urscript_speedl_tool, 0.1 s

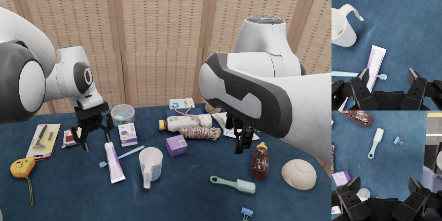R 188 533 496, 0 100 0, 8 0 -100, 85. L -225 700 621, 17 94 -31, -81 -5 -59, 68. Camera 850, 1 66 75, 100 -1 0

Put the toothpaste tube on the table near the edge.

speedl(in_tool([0.000, 0.000, 0.000, 0.00, 0.00, 0.00]), a=5) # right
rq_move(0) # right
speedl(in_tool([-0.066, -0.068, 0.058, -0.11, 0.15, 0.41]), a=5) # left
rq_move(51) # left
